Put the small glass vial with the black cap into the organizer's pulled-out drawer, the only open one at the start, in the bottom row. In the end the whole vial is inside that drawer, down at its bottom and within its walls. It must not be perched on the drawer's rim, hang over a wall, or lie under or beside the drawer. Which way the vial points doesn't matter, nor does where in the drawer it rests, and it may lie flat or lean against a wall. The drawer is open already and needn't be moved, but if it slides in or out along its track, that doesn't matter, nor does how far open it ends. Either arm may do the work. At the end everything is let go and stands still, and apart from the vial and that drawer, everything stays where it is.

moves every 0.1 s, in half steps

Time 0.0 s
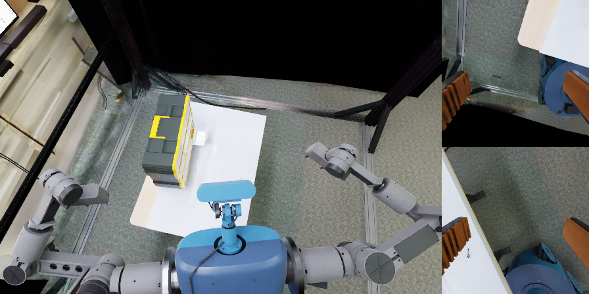C564 R599753359499596529578519440069 L377737306498600501600502509068

R490506500498500500466 L520500503498498500460
R482514499496500499466 L543498508496496499460
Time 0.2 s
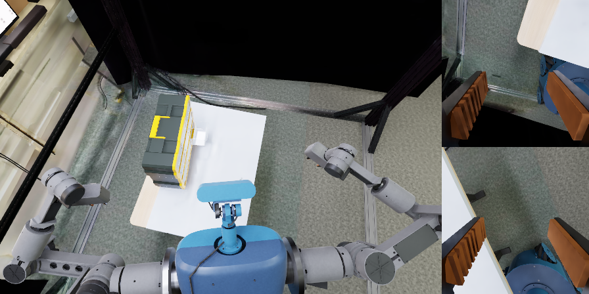C564 R597754359499596528578518441042 L380736306497600500599503511038

R467520500496500499489 L575498515494498501484
R457526501494500501500 L598500521492496501500
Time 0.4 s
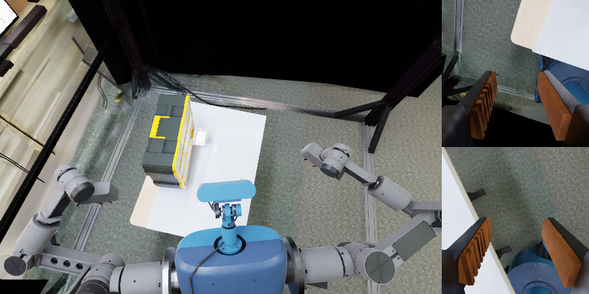C564 R595755359499596527578518440037 L386736308496600498599504512030

R443534500492498501500 L614504524492498501500
R433538500492498501500 L623508528494500499500
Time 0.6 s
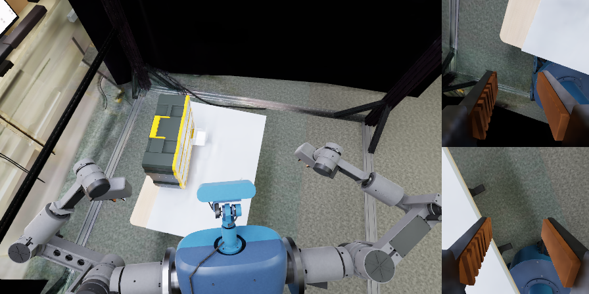C564 R587759359498597524578516440037 L401737311496600495599505514029

R427542499490498500500 L627512530
R425544499490498498500 L627514530
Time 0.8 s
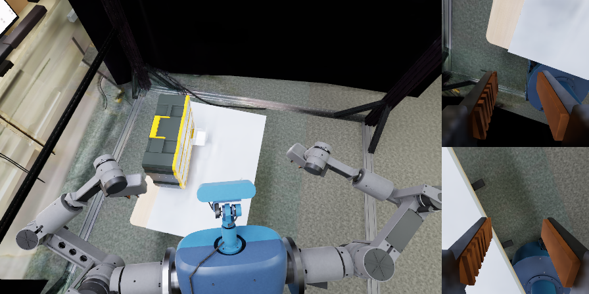C564 R579763360498598521578514440036 L414738314496600495599505514028

R425546501490498498500 L625520530502502498500
R425548501490498500500 L624524532504504499500
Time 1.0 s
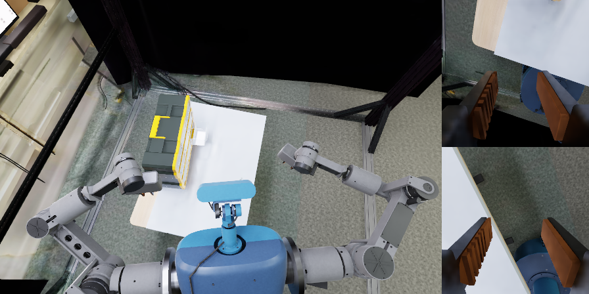C564 R571767360498598518579512439036 L427740318497600496599504513028

R425548499492498501500 L622526534506506499500
R425550499492498501500 L622530535509508497500
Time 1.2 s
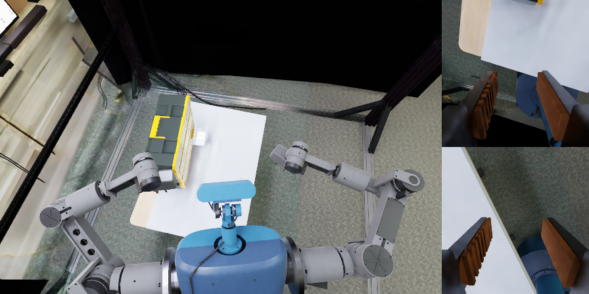C564 R563772361498599515579511439036 L440743322497600499599503511028

R425552499492498501500 L620534535513510496500
R427552499492500501500 L620538535515512497500
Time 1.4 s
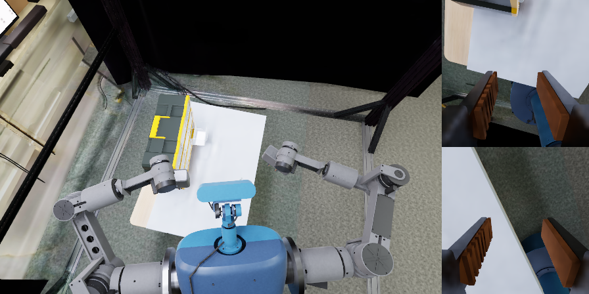C564 R557776361497599513579510439036 L449746325498600503600502508028

R429554498490500498500 L617542537519514495500
R429556498492498499500 L617546537521516494500
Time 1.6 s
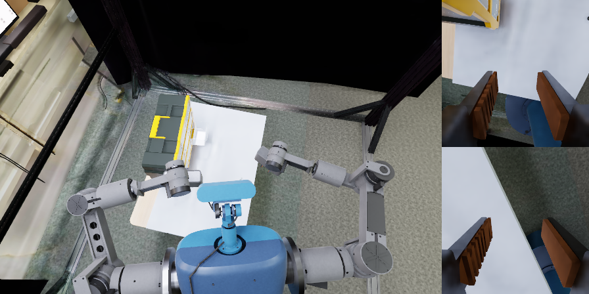C564 R548782361498599510579508439036 L464752330500599513600500502028

R429558498492498501500 L613552538528520493500
R431558498492498501500 L611558540532522493500
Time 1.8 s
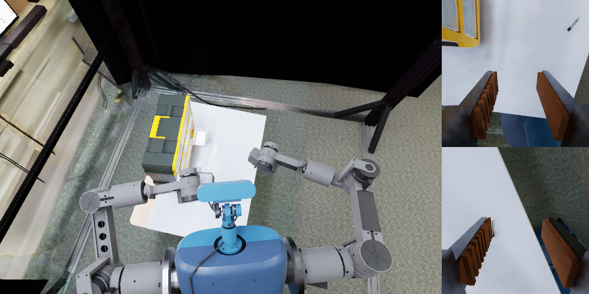C564 R540788362497600507579507439036 L476757335504597524600497494028

R438558497494498501500 L603564540538526492500
R442558496494500499500 L597568539544530490500
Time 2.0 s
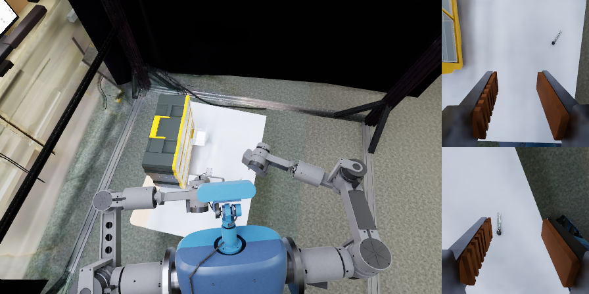C564 R534794362497600506579506439036 L486764340510592538598496483028

R452554498 L578566532544532490500
R458548497496498499500 L562562527542530491500
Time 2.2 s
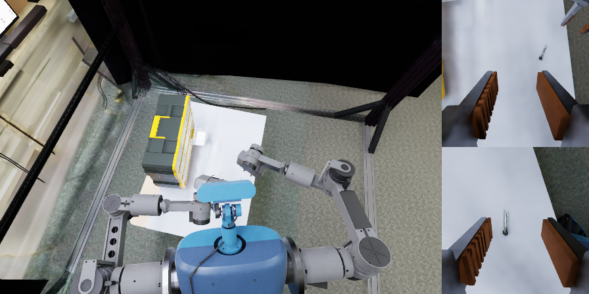C564 R530798362498600505579505439036 L493769342517586549596496473028

R468540496 L541552521536524492500
R474534496496500501500 L526544515530520493500
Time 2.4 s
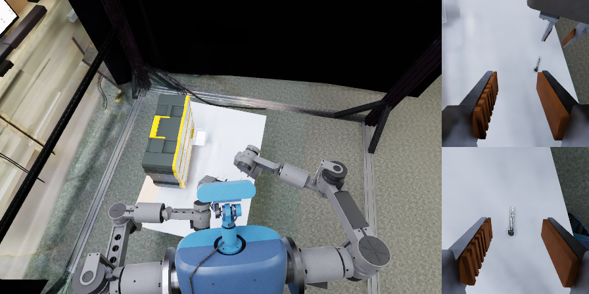C564 R526802363497600504579504439036 L499775345526575560592499462028

R483528495 L515534509519514493500
R489520496 L509524506513510496500
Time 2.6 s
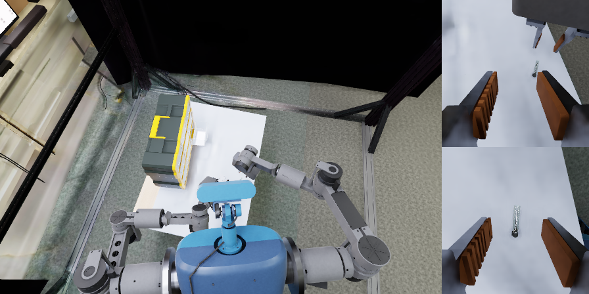C564 R524804363497600503579504439036 L500778346530571563591499458028

R497512495 L503514505506504499500
R501508496 L500506500
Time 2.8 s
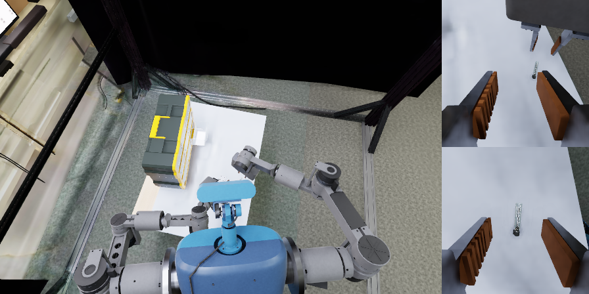C564 R523805362497600503579504439036 L500779346532569565590500456028

R502506498
R502504498
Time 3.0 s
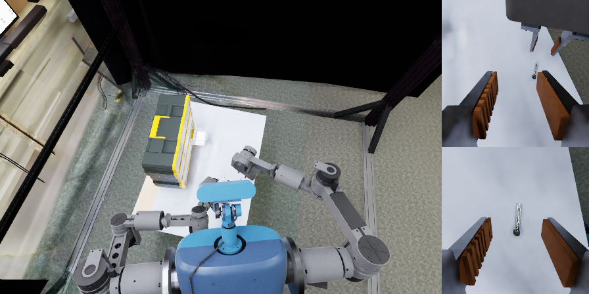C564 R523805362497600503579504439036 L500779346532569565590500456028

R503504496 L500504502
R503504496 L500504502
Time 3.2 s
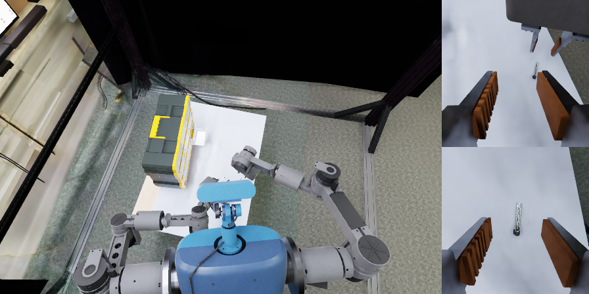C564 R523805362497600503579504439036 L500779346531569565590500456028

R502504498
hold
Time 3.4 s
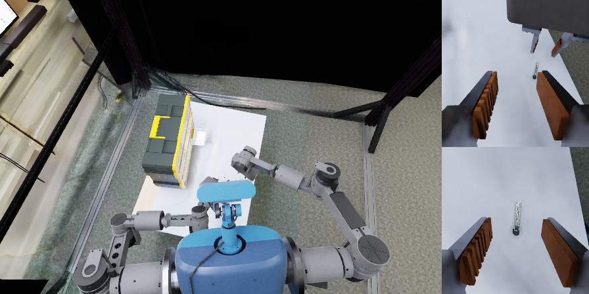C564 R523805362497600503579504439036 L500779346531569565590500456028

hold
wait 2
R498520500500502500500
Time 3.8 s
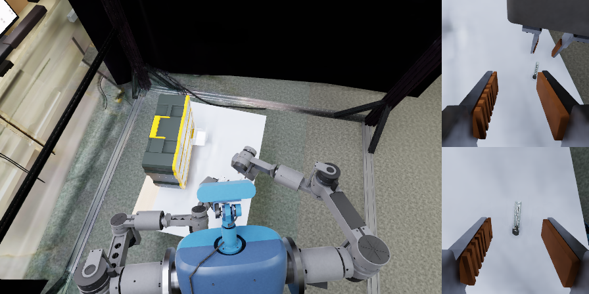C564 R523806362497600502579504439036 L500779346531569565590500456028

R496538499500506500500
R496546497
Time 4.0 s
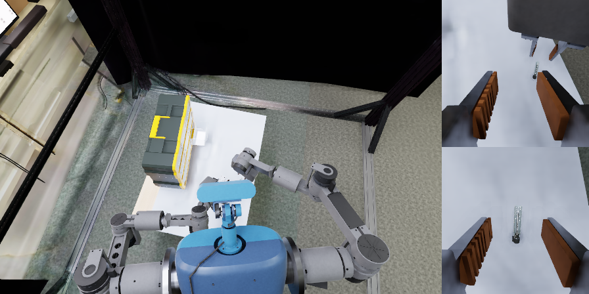C564 R523811362497600503578504437036 L500779346531569565590500456028

R498548500
R498538500500502500500
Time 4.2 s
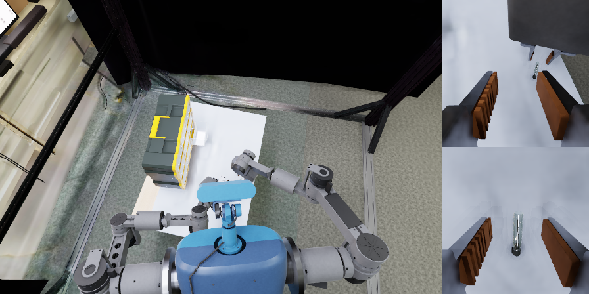C564 R523815362497600503577504437036 L500779346531569565590500456028

R496526497
R498512498
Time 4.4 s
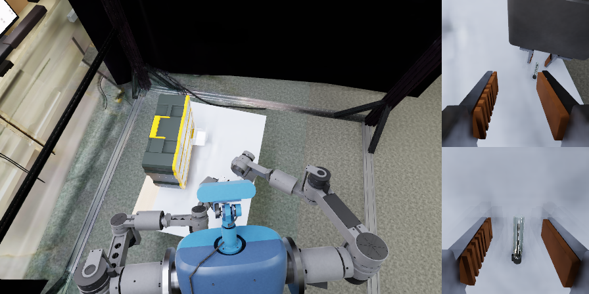C564 R523818362497600503577504436036 L500779346531569565590500456028

hold
hold
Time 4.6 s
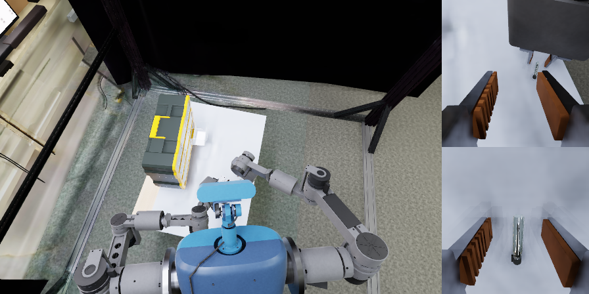C564 R523818362497600503577504436036 L500779346531569565590500456028

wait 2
R500502500
R500504500
R500504500
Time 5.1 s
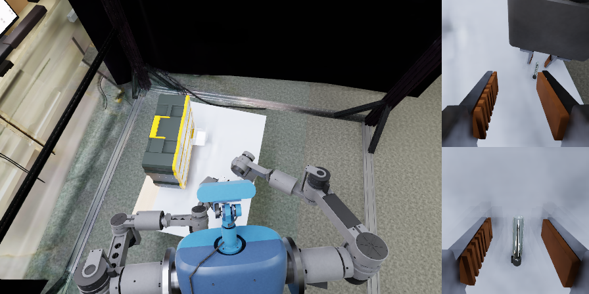C564 R523818362497600503577504436036 L500779346531569565590500456028

R500504500
R500504500
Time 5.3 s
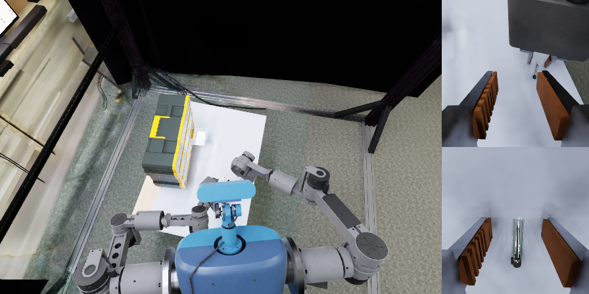C564 R523819362497600503577504436036 L500779346531569565590500456028

R500504500
R500504500
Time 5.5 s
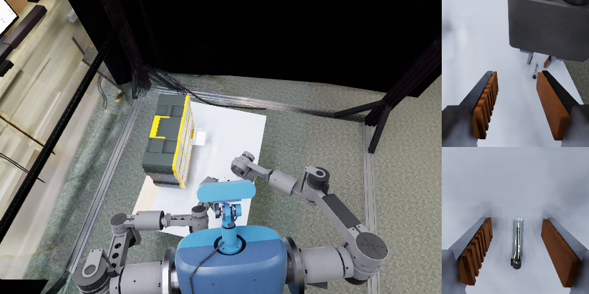C564 R523819362497600503577504436036 L500779346531569565590500456028

R500504500
R500504500
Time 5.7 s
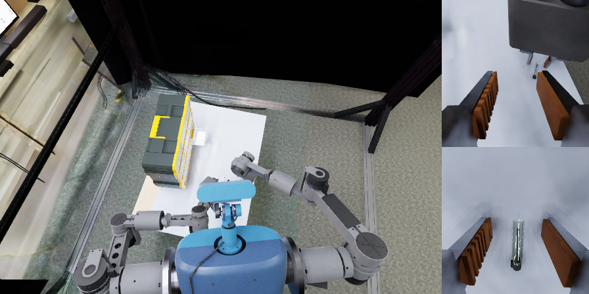C564 R523819362497600503577504436036 L500779346531569565590500456028

R500504500
R498504500
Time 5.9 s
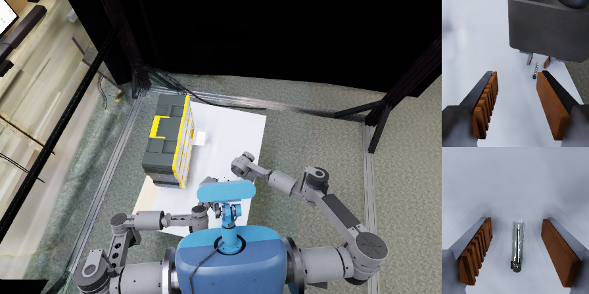C564 R523820362497600503577504436036 L500779346531569565590500456028

R498504500
R500504498
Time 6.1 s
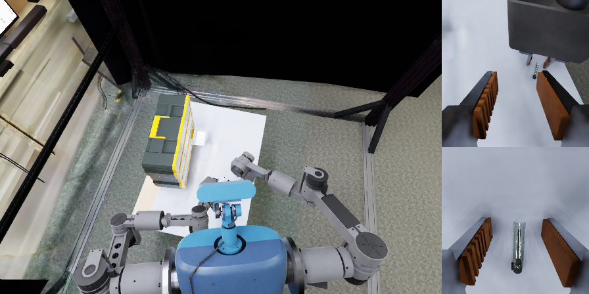C564 R523820362497600503577504436036 L500779346531569565590500456028

R500504500
R500500500
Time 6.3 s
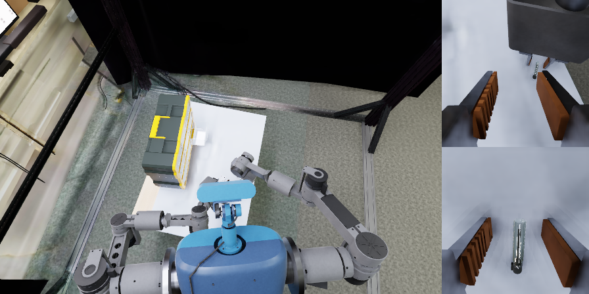C564 R523820362497600503577504437036 L500779346531569565590500456028

R500500500
R502500500
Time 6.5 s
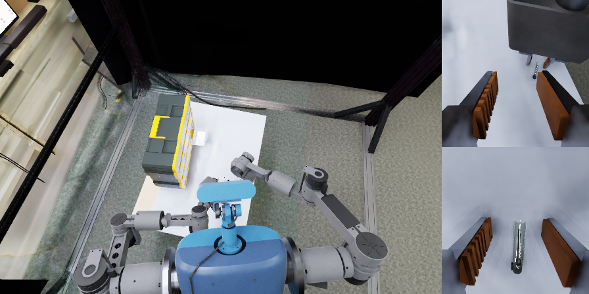C564 R523820362497600503577504437036 L500779346531569565590500456028

R502498500
R502498500
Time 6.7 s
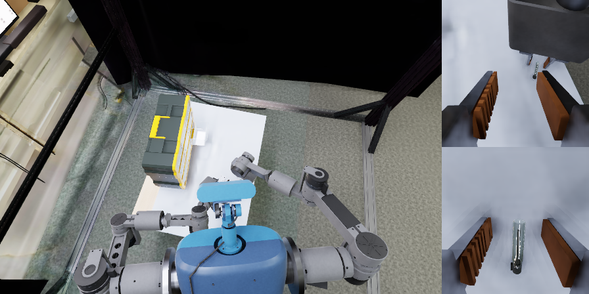C564 R523820362497600503577504437036 L500779346531569565590500456028

hold
hold
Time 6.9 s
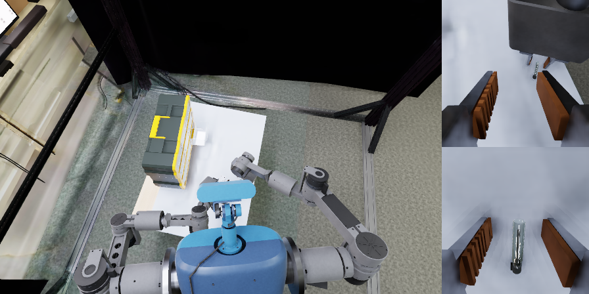C564 R523820362497600503577504437036 L500779346531569565590500456028

hold
R497500495500500500470
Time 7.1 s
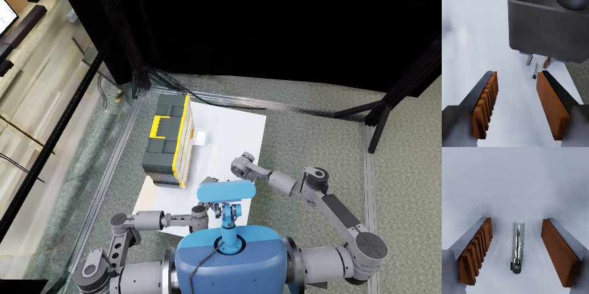C564 R522820362497600503577504437025 L500779346531569565590500456028

R495500493500500500470
R497500495500500500493
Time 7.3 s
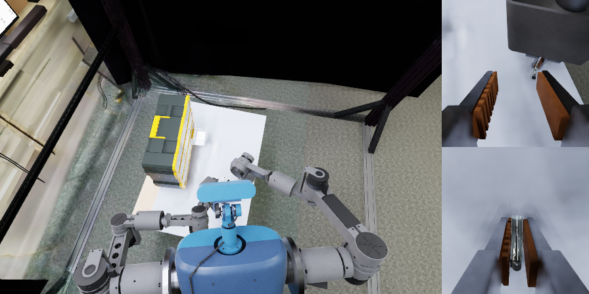C564 R522820361496600503577505437008 L500779346531569565590500456028

hold
hold
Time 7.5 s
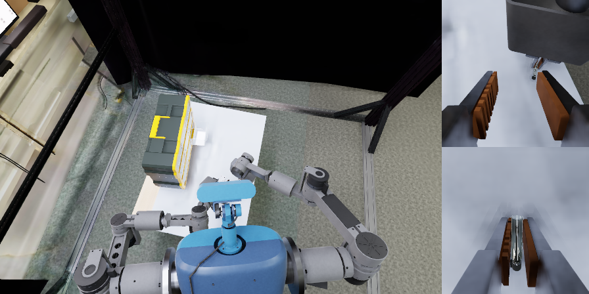C564 R522820361496600503577505437008 L500779346531569565590500456028

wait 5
R500484500498500502500 L511508498507506495500
R500466500 L519516495514510490500
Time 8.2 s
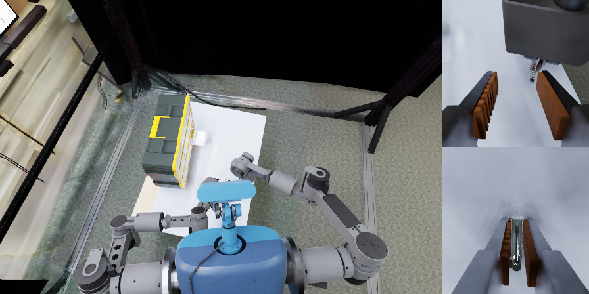C564 R522818361496600502577504437008 L502780346535566566589500454028

R502442498489498506500 L532534493523516486500
R503424494482498511500 L544544493532522481500
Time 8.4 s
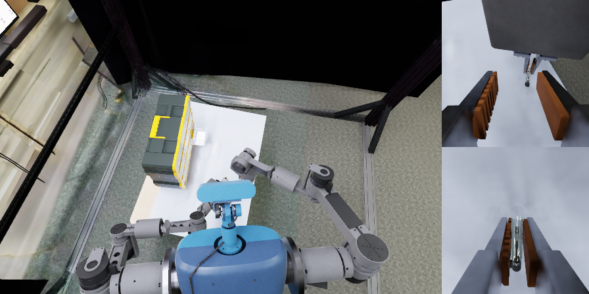C564 R522813360494600498578503437008 L505782346541559569586499449028

R503426494480500513500 L545552500530522481500
R502434490475498514500 L544552506525520484500
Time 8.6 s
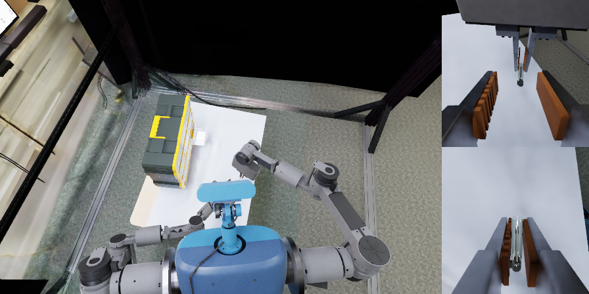C564 R522805359490599491578502437008 L510787346551548571582498442028

R499454492482498509500 L531538509516512493500
R495470493491500507500 L521526510506506499500
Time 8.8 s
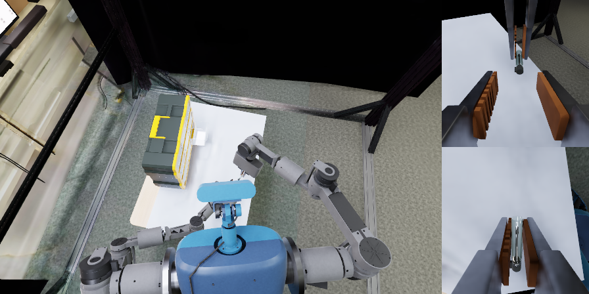C564 R523799359486597483578500437008 L514793347556541572579500438028

R497486495 L513510506
R500494500 L504502503
